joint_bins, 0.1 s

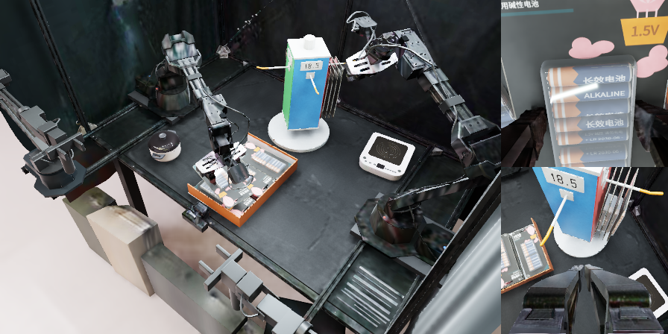R joints -27 -31 14 2 71 0, 131 -190 354, 23 55 -81, 92 -40 -1, 0. L joints -25 38 -29 0 84 -10, -220 3 99, 3 5 -100, -97 24 -2, 50. Camera -758 -557 963, 53 44 -73, 64 -77 0

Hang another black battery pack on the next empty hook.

128 128 128 128 128 128 0 127 114 149 138 114 117 169
